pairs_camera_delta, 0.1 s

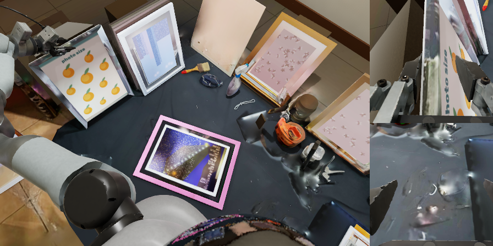R 350 465 841, 54 -31 78, 76 58 -29, 92. L -493 -340 989, 40 -32 86, 63 78 0, 38. Camera 1224, 0 -43 -90

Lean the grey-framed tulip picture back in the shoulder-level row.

L: position x=-27 y=-5 z=+19 rotation rx=+2.2 ry=-4.2 rz=+1.4 grip=+5
